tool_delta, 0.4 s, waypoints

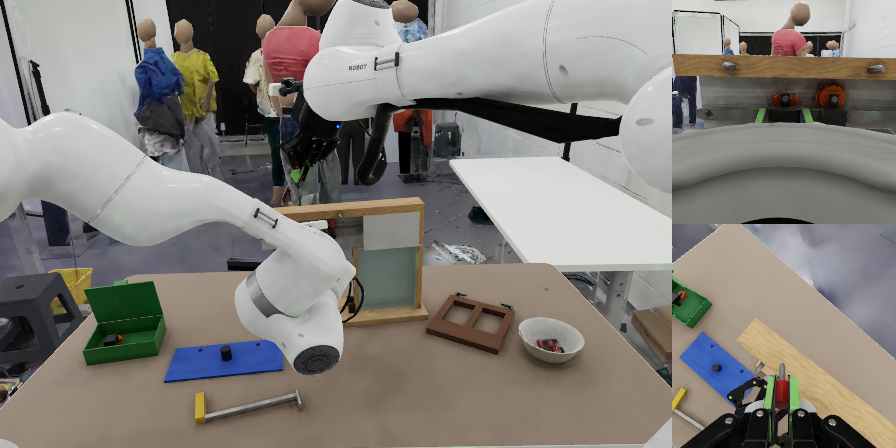R -81 223 836, -39 83 39, 73 1 69, 14. L -81 371 852, -10 -14 99, 99 -2 10, 38. Camera 581, -2 37 93, 100 4 0

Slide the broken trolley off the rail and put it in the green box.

R500501501500500500486 L500500502500499501496
